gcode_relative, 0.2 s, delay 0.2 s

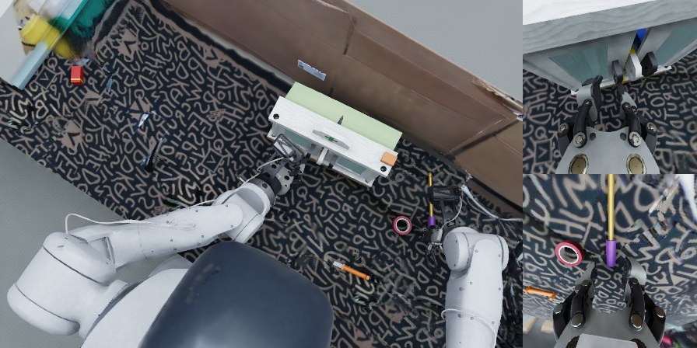R 466 -312 34, 19 11 -98, 51 -86 0, 44. L 437 67 96, 85 -15 -51, -17 -99 1, 23. Camera 185 14 1272, 14 9 -99, 53 -85 0

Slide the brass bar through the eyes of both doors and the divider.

T1 G91 G1 X1.1 Y0.0 Z-4.5 A0.0 B0.0 C0.0 S45.3
T2 G91 G1 X0.0 Y0.0 Z0.0 A0.0 B0.0 C0.0 S24.0
